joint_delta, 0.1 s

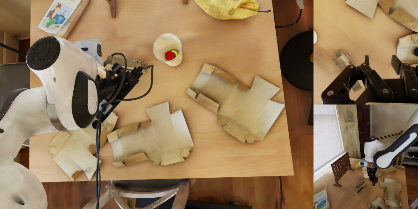R joints 15 24 -4 -114 4 137 -40, 591 111 118, -3 1 -100, -75 66 3, 49. Camera 459 -200 848, 12 24 -96, 2 -97 -24

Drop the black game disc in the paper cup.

R534460509420489555543499
